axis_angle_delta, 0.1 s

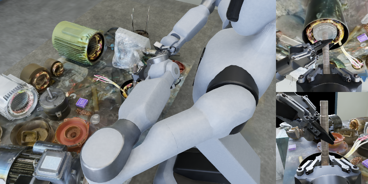R 378 -9 198, 35 87 -35, 93 -37 0, 19. L 382 -31 262, 58 -46 -67, 62 78 0, 16. Camera 100 603 935, 25 -61 -75, -93 -38 0

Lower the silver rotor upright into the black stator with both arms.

right position: -0.1 0.0 -1.0; rotation: -0.85 0.25 0.46 0.1; gripper: 0.0
left position: -0.1 0.0 -1.0; rotation: 0.75 0.55 -0.37 0.1; gripper: 0.0
